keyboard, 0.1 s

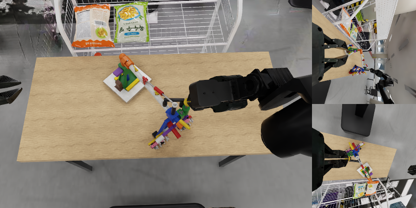R 97 592 254, -44 87 23, -14 -32 94, 0. L -401 606 305, 90 23 37, 38 0 -93, 18. Camera 846, 0 92 38, 100 0 0

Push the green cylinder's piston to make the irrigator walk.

R> f4 L> x1
